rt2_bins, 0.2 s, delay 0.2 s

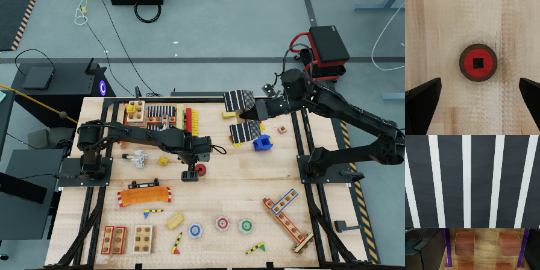R 105 -136 312, 1 86 -51, 49 -45 -75, 63. L 13 39 83, 0 -25 -97, -100 4 -1, 72. Camera -304 19 1016, 43 -1 -90, -1 -100 0

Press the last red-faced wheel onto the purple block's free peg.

0 128 128 128 128 128 128 185 128 124 109 128 128 128 25
